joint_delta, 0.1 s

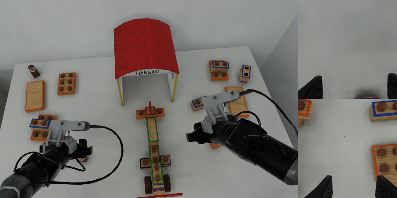R joints 35 74 -50 -20 45 39, 274 -149 163, 50 7 -86, 16 -99 1, 42. L joints -11 84 -27 24 1 -24, 307 240 70, 57 -8 -82, -16 -99 -1, 60. Camera 31 36 772, 50 -6 -86, -11 -99 0

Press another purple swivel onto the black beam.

R439427546577466363501 L475485478367628607501
